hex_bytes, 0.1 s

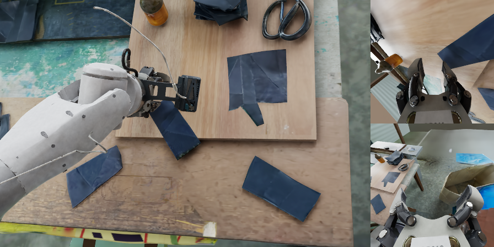R 383 602 255, -15 28 95, 99 1 16, 126. L -261 849 422, 13 89 44, -23 46 -86, 45. Camera 885, -21 91 36, 97 23 0

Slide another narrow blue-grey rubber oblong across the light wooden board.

8008008008008008000008088467D084684483CA3D
